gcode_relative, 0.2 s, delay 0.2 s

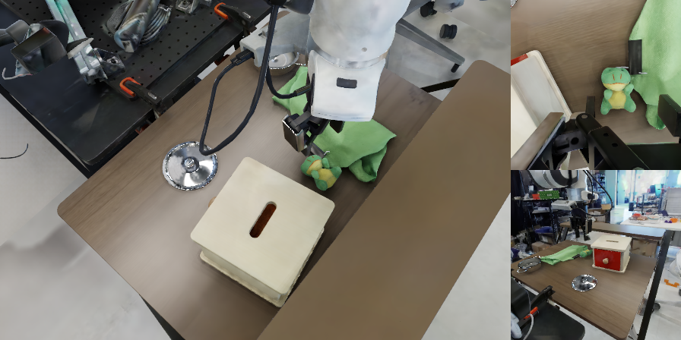R 643 -16 109, -1 0 -100, 17 99 0, 63. Camera 785 -318 629, -30 33 -89, 73 68 0

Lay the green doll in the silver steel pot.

G91 G1 X-0.3 Y0.2 Z0.8 A0.0 B0.0 C0.0 S62.5
